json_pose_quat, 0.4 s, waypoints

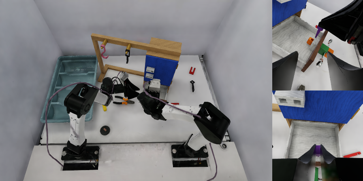R 326 -124 139, 93 -26 -27, -24 -96 11, 8. L 339 -24 121, 12 -99 1, -91 -10 40, 59. Camera -167 10 942, 53 -2 -85, -2 -100 1
{"right": {"position": [0.326, -0.124, 0.139], "rotation": [0.119, 0.794, -0.063, 0.593], "gripper": 0.008}, "left": {"position": [0.339, -0.024, 0.121], "rotation": [0.572, 0.610, -0.349, 0.423], "gripper": 0.059}}

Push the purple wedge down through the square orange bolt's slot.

{"right": {"position": [0.331, -0.121, 0.142], "rotation": [0.108, 0.797, -0.069, 0.591], "gripper": 0.000}, "left": {"gripper": 0.060}}
